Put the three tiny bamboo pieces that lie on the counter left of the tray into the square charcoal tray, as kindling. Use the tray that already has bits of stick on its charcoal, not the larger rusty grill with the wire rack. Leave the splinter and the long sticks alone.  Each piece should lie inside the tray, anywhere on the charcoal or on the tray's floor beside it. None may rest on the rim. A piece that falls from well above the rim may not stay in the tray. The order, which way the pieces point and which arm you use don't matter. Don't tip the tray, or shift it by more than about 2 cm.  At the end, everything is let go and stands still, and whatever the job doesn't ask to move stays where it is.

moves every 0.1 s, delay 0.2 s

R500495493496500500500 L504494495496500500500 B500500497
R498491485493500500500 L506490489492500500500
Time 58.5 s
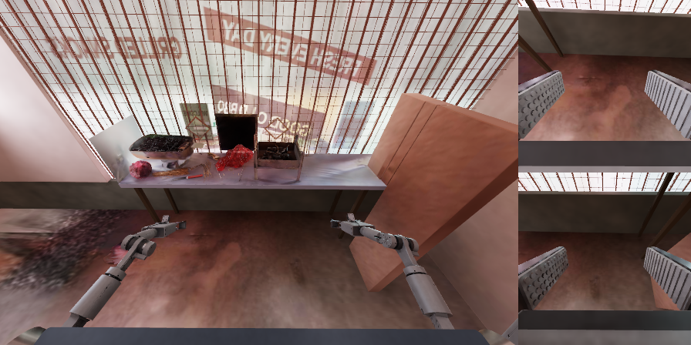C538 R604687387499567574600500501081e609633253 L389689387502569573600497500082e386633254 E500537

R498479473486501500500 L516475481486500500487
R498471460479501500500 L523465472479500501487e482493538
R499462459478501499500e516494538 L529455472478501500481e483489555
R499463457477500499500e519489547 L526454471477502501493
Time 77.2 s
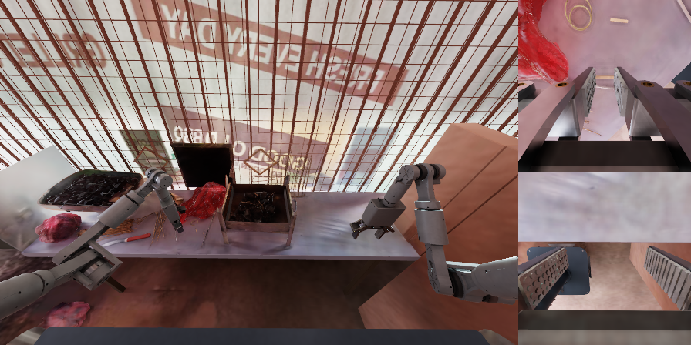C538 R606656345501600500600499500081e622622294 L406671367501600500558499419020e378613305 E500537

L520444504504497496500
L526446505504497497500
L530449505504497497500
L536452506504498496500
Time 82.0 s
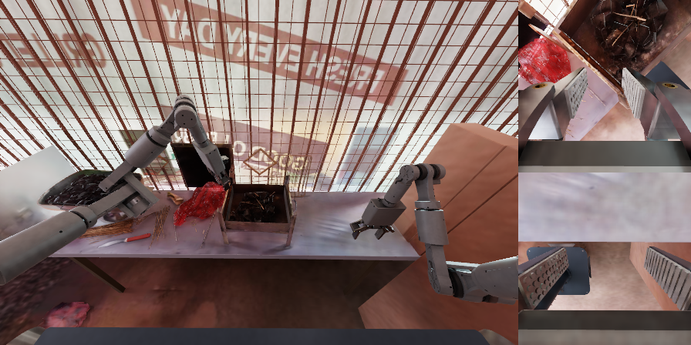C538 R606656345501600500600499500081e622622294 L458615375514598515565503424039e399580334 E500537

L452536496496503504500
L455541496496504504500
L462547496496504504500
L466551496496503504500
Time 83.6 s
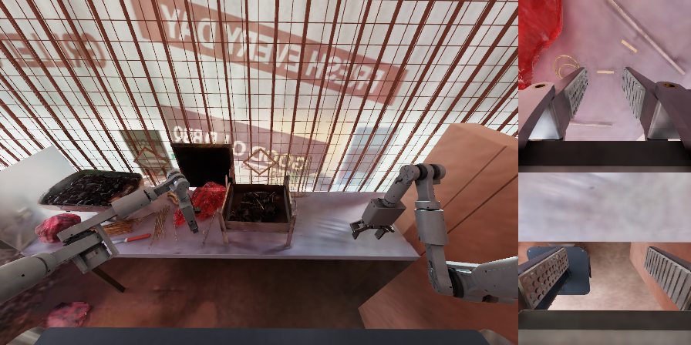C538 R606656345501600500600499500081e622622294 L420683373500600501551500414039e377605313 E500537

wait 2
L501501499
L502502499500501499500
L503503499
L502503499500501500500
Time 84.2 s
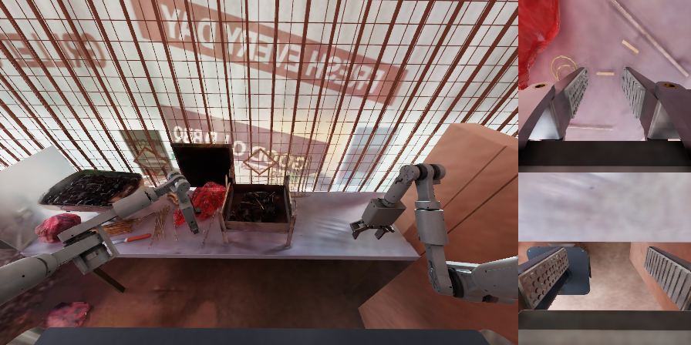C538 R606656345501600500600499500081e622622294 L421683372500600501550500414039e378605313 E500537

L501503499
L501504500
L500504500
L500504499
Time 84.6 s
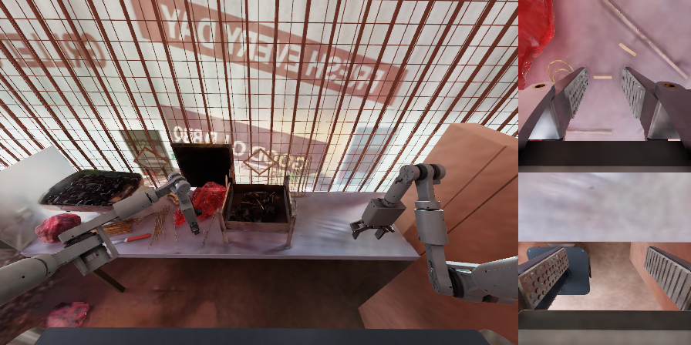C538 R606656345501600500600499500081e622622294 L421685372501600501550500413039e378606312 E500537

L500504499
L500504500
L500504500
L500500500
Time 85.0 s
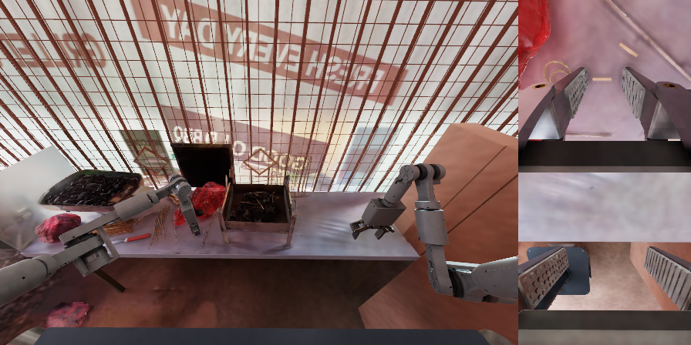C538 R606656345501600500600499500081e622622294 L421686372501600500549500413039e378606312 E500537

L500500500
L500500500
L500499499
L499498499
hold
L500500500500500500495
L500501500500500500495
L500500500500500500495
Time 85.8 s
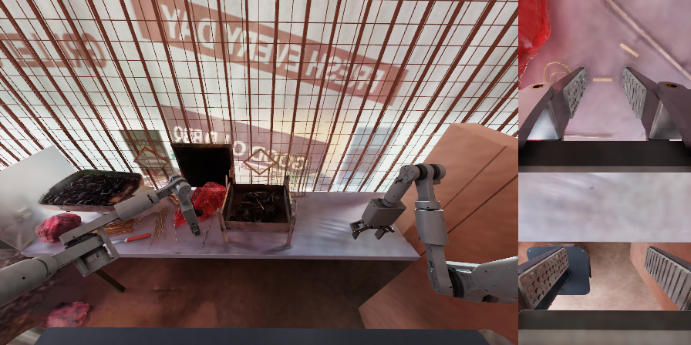C538 R606656345501600500600499500081e622622294 L422686372501600501549500413039e378606312 E500537

L500500500500500500495
L500500500500500500495
L500500500500500500495
L500500500500500500495
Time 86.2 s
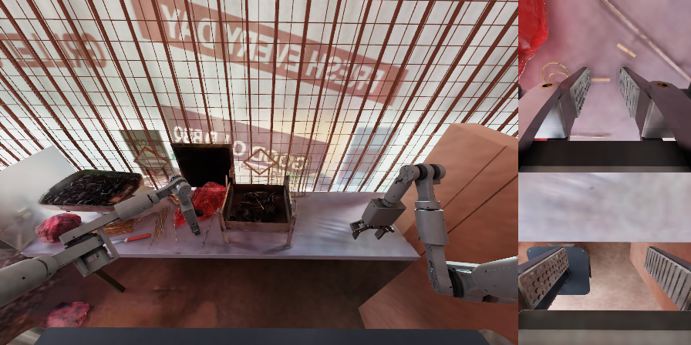C538 R606656345501600500600499500081e622622294 L422686371501600500549500413029e378606312 E500537

L500500500500500500495
L500500500500500500495
L500500500500500500495
L500501500500500500495
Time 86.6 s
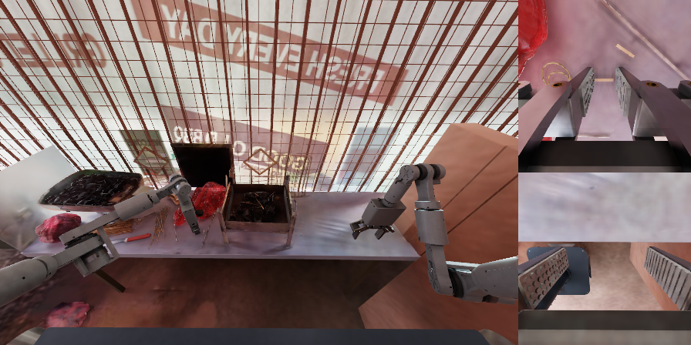C538 R606656345501600500600499500081e622622294 L422686371501600500549500413024e378606312 E500537

L500501501500500500495
L499500501500500500495
L499500500500500500495
L500500500500500500495
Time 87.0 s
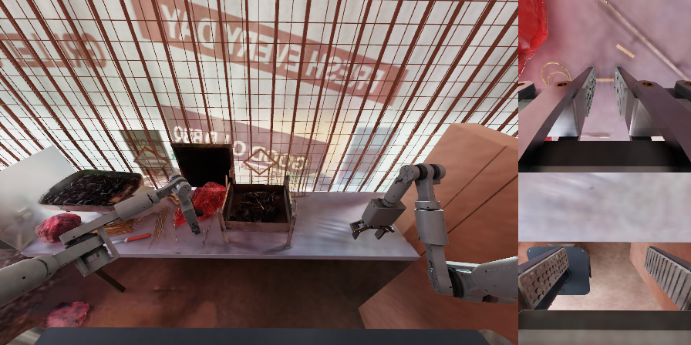C538 R606656345501600500600499500081e622622294 L422686372501600500549499413020e378606312 E500537

L500500500500500500507
hold
hold
hold
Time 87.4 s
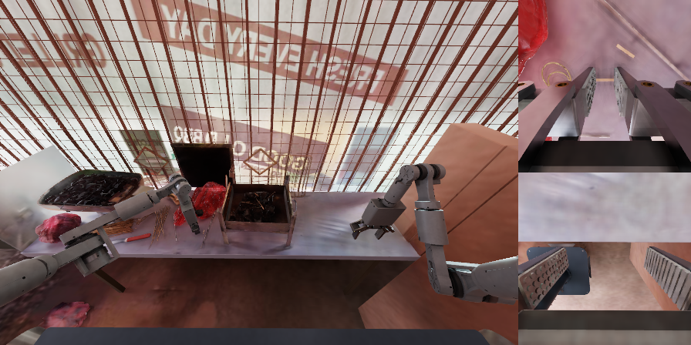C538 R606656345501600500600499500081e622622294 L422686372501600500549499413020e378606312 E500537

L500494500500500500509
L500487500
L501471500501499500500
L503457501502498499500
L506446503503497497500
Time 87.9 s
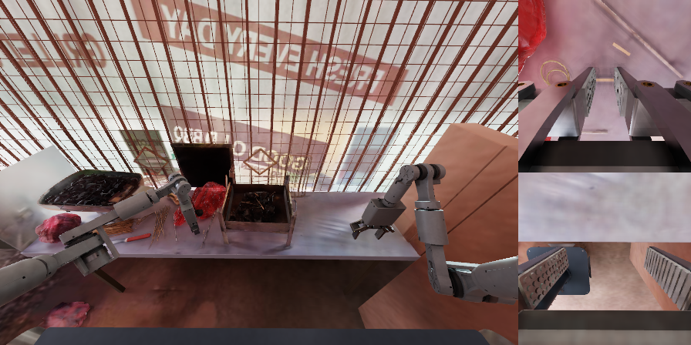C538 R606656345501600500600499500081e622622294 L422681371501600500550499413020e377605313 E500537

L508440503504495496500
L513438504504495496500
L517439504504495497500
L523441505504495497500
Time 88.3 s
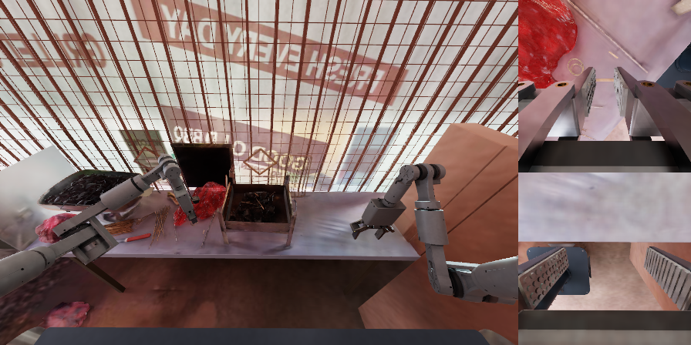C538 R606656345501600500600499500081e622622294 L426657371505600504555501417020e376599318 E500537

L528442505504496496500
L535446506505496496500e530484520
L540449506504495496500e536483520
L548456505504496496500
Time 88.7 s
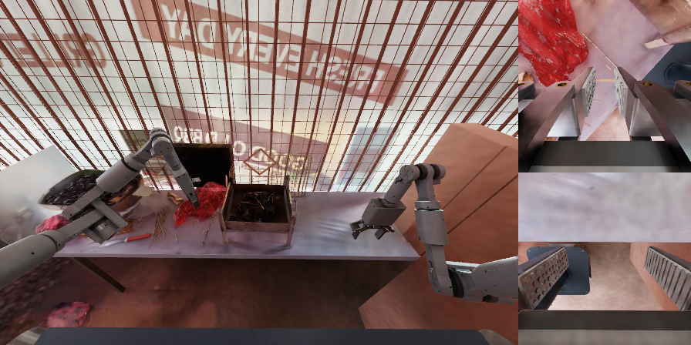C538 R606656345501600500600499500081e622622294 L435632373509599511562503422020e383591326 E500537

L553462506504496496500
L558474506504496496500
L561483506504495497500
L562500505504495497500
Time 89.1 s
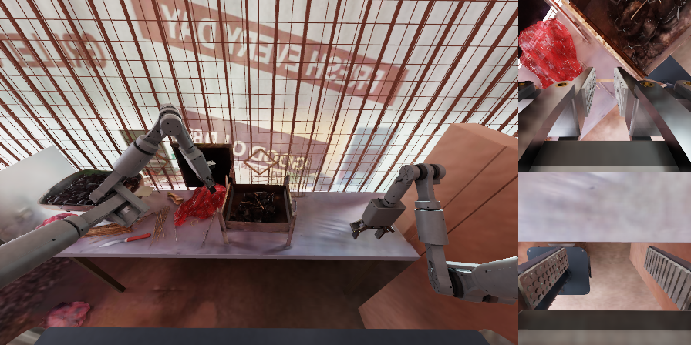C538 R606656345501600500600499500081e622622294 L457616376513598518568504427020e400585332 E500537

L562512505504496497500
L553529503503496497500
L547538503503496496500
L532547501502496498500
